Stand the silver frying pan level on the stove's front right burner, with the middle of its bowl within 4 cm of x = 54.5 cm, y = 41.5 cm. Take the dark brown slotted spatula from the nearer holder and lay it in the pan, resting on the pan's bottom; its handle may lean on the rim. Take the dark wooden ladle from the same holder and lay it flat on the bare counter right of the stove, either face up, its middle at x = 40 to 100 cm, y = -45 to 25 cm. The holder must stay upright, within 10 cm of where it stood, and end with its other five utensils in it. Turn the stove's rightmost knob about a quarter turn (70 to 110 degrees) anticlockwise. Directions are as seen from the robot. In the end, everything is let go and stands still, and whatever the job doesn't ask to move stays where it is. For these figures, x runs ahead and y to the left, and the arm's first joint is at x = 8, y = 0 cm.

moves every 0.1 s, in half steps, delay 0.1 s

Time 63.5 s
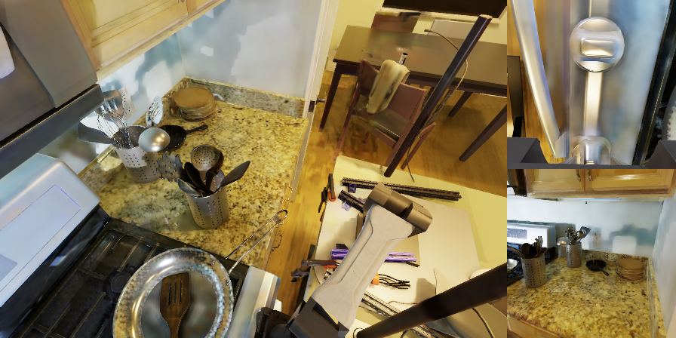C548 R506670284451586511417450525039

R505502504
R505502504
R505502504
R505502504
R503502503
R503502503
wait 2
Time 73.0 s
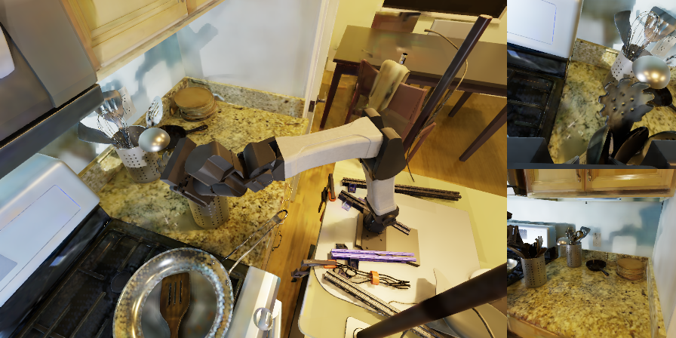C548 R461626343421541546536470588033

R502504501501502498467
R502504501501502498480
R504504501501502498488
R504502501501502498488
R504502501501502498488
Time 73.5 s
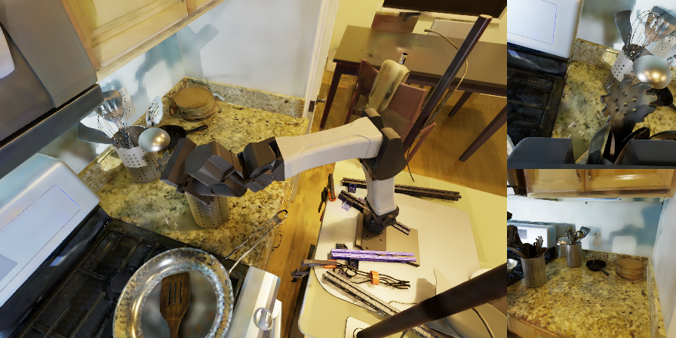C548 R461626343421541545535470589012

R504502501
R504502501
R504502501
R503502503
R503502503
R504502501
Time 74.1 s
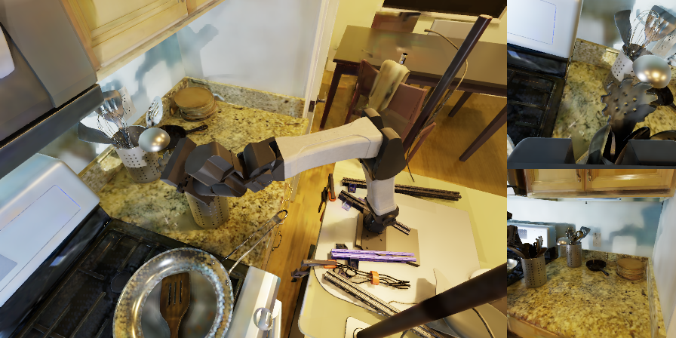C548 R461626343421542546536471589012

hold
hold
hold
R503498503
hold
hold
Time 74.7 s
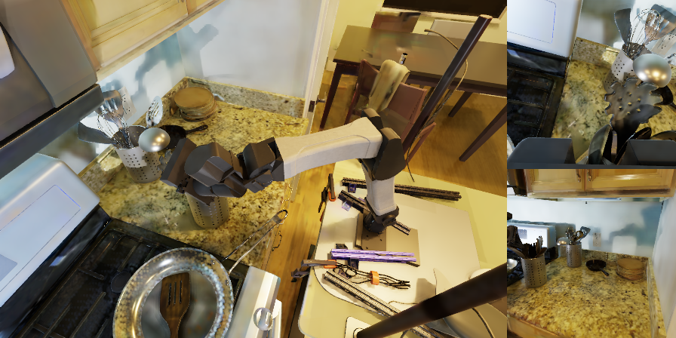C548 R461627343422542546536470588012

hold
hold
hold
R495480495
R493464488
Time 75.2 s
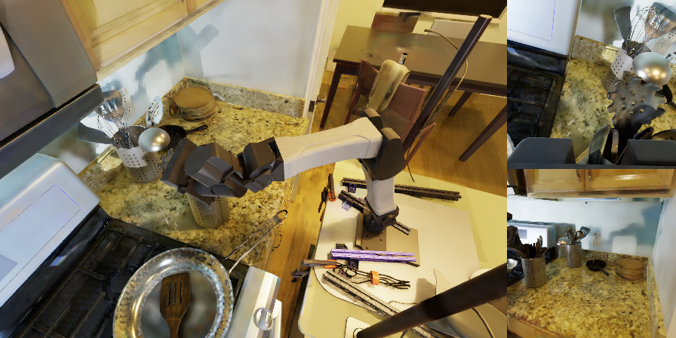C548 R461627343422543546536470588012

R490446483499498502490
R493436481
R498414477499498510490
R503398474501500513490
R509386474501500517490
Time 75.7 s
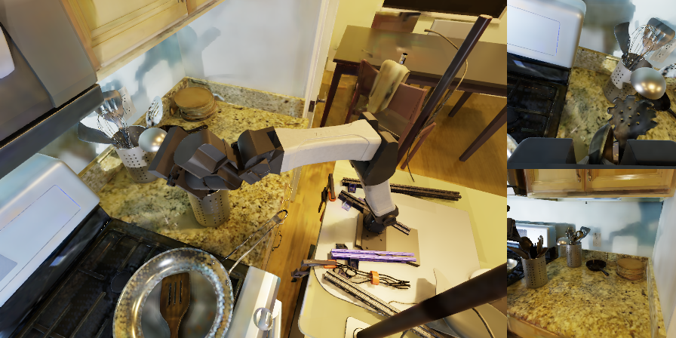C548 R459616340421541545536471589011

R511378476504502522490
R520380481507502527490
R521382483508504531490
R521382483509502534490
R524352482509502544490
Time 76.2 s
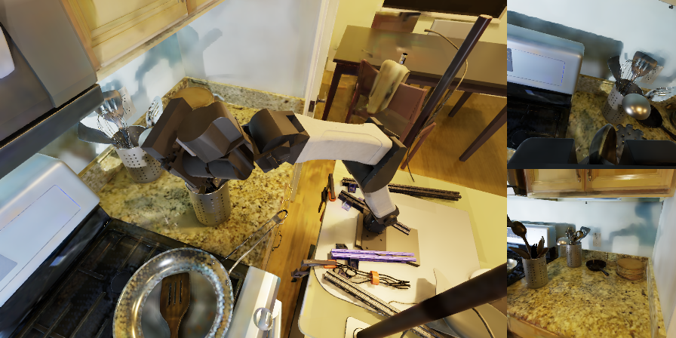C548 R460598334416530546539473588010

R520358489502500544491
R516372494497500541491
R514394502495498534491
R512408503494498529491
R512418503492498527492
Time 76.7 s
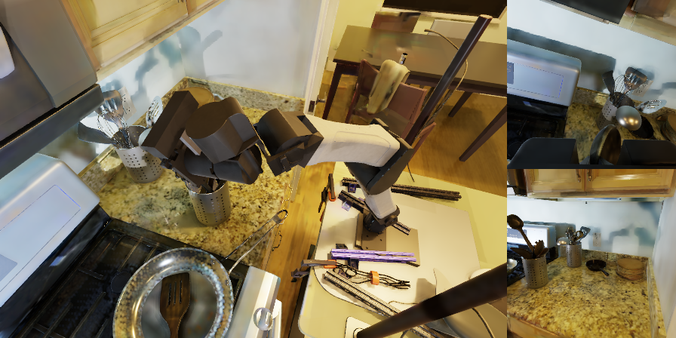C548 R461590332415521548542471586009

R512420503492498527492
R512424501493498525492
R508440500494498521492
R499468498494498513492
R491500493
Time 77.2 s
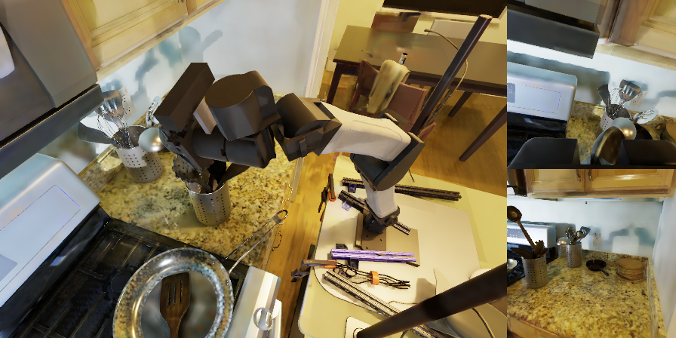C548 R463578333413512547544478587007

R486522492
R486528492500498494493
R486528492500498494493
R488526492
R488526492
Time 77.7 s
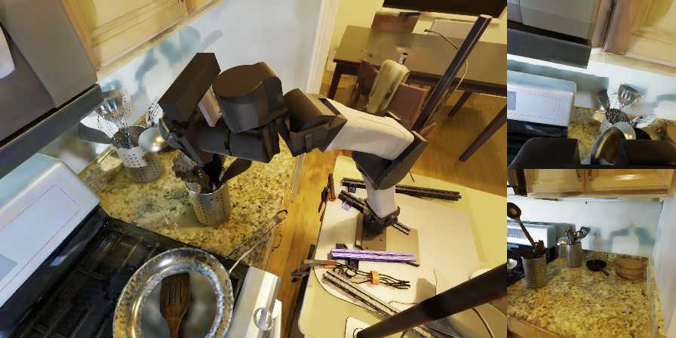C548 R463576333413510547545480587007

R490522493
R493516496
R499506498
hold
R504498499
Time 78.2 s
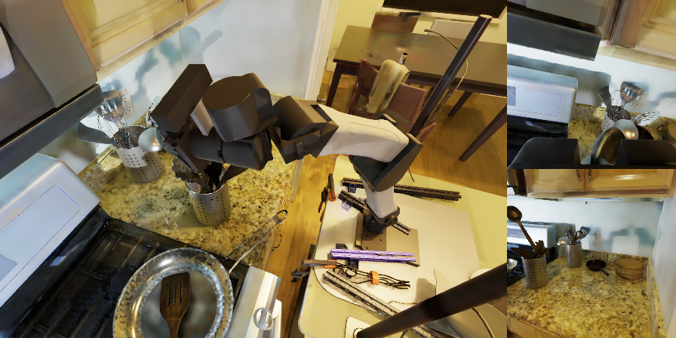C548 R461580332413512547544479587007

R504498499
R504498501
R504498501
R504498501
R504496501
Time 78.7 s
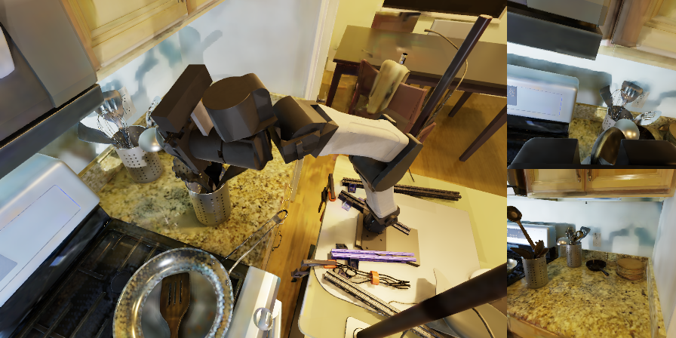C548 R461580332413512547544479587007

R504496501
R502494501
R524456482512498508493
R543418464525496515493
R565396466537494517493
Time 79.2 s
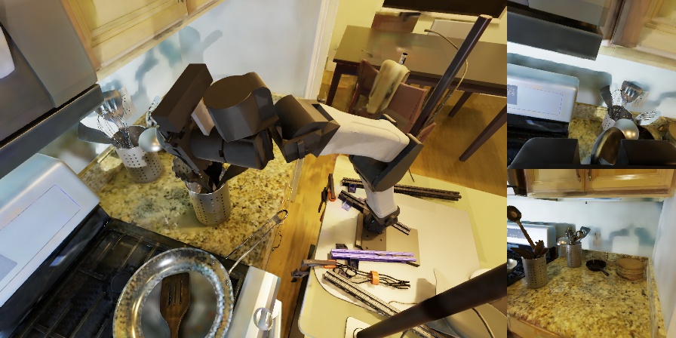C548 R462579331412512546543477587007

R587374487545496519493
R586394543538502513493
R574424583531508507493
R559462608528510497493
R535488582522510494493
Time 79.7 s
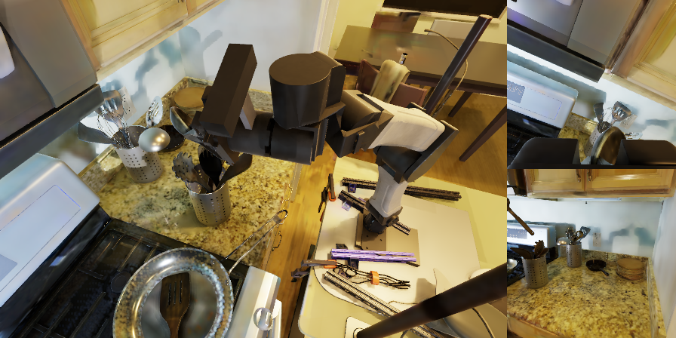C548 R475566330409501540537460584007

R528504570522504489493
R526512561520498487493
R536518572521496483493
R532502563517498490493
R537498567517498490493
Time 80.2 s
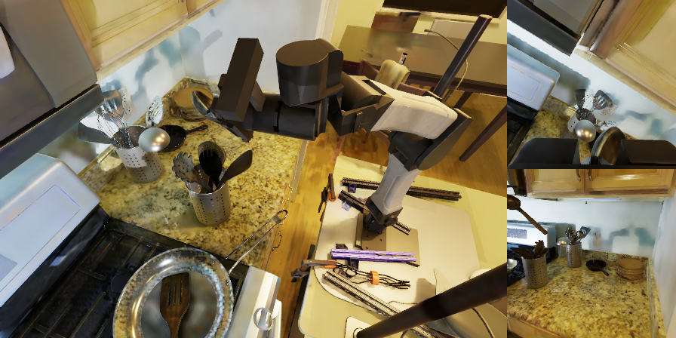C548 R480569344410504544535448578007

R540504565520496487493
R542518574522496481493
R533516559519498483493
R532520557520496481493
R534526557520494479493
